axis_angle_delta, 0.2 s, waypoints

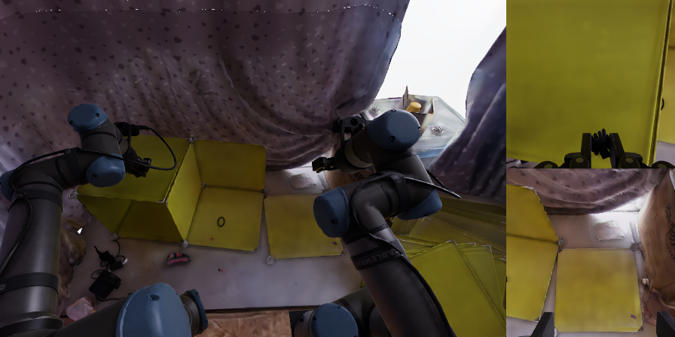R 378 -324 545, 47 2 -88, 1 -100 -1, 88. L 474 305 457, 27 0 -96, 0 -100 0, 19. Camera -75 -62 1094, 65 -3 -76, -6 -100 -1

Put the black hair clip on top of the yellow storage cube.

left position: 1.3 7.2 -7.1; rotation: -0.44 0.57 0.70 0.2; gripper: 0.7
